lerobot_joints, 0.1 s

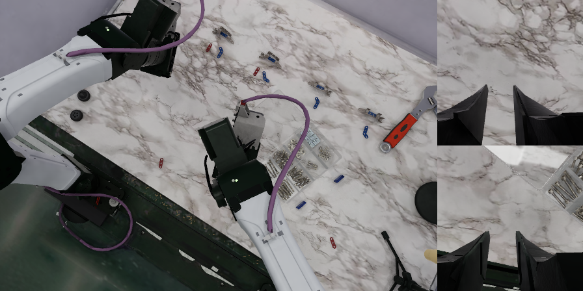R joints 56 104 79 -47 12 37, 227 3 96, 35 14 -92, 29 -96 -3, 30. L joints -8 92 66 -37 -11 -18, 356 279 105, 48 13 -87, 24 -97 -2, 29. Camera 149 -12 770, 15 10 -98, 52 -85 -1
{"right_j1.pos": 55.8, "right_j2.pos": 104.0, "right_j3.pos": 79.2, "right_j4.pos": -46.6, "right_j5.pos": 12.0, "right_j6.pos": 37.2, "right_grip.pos": 34, "left_j1.pos": -8.4, "left_j2.pos": 91.9, "left_j3.pos": 65.8, "left_j4.pos": -36.6, "left_j5.pos": -11.2, "left_j6.pos": -18.5, "left_grip.pos": 33}

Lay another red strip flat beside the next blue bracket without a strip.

{"right_j1.pos": 61.4, "right_j2.pos": 110.6, "right_j3.pos": 88.2, "right_j4.pos": -52.0, "right_j5.pos": 14.8, "right_j6.pos": 42.8, "right_grip.pos": 34, "left_j1.pos": -1.6, "left_j2.pos": 85.1, "left_j3.pos": 61.1, "left_j4.pos": -38.6, "left_j5.pos": -6.9, "left_j6.pos": -13.5, "left_grip.pos": 34}
